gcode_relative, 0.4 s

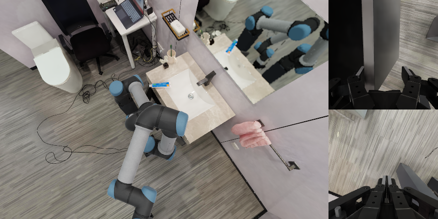R -187 -581 804, 0 0 -100, -40 92 0, 1. L 186 -70 310, 29 2 -96, -91 -30 -29, 60. Camera 62 -388 1848, 15 25 -96, 86 -51 0

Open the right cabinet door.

T1 G91 G1 X0.0 Y0.0 Z0.0 A0.0 B0.0 C0.0 S0.0
T2 G91 G1 X-32.8 Y-16.2 Z8.4 A-6.1 B14.7 C5.8 S60.4
